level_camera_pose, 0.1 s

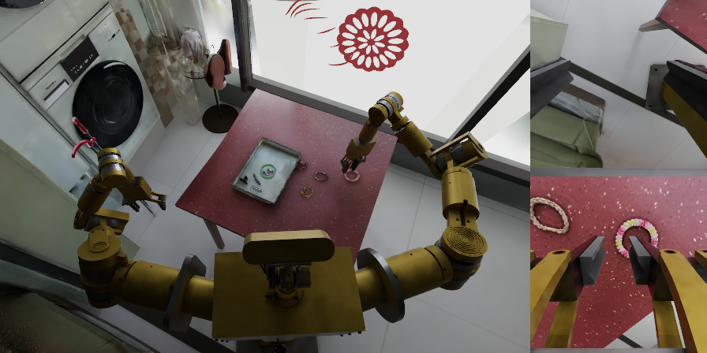R 354 1144 681, -2 100 4, 96 1 28, 27. L -466 1127 486, 1 100 -2, 100 -1 6, 91. Camera 1217, -1 87 49, 100 1 0
R588786420498600504596501528027 L383782371501600498600499506091

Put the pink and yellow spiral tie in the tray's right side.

R589790420498600504596501526028 L384782371501600498600499506091
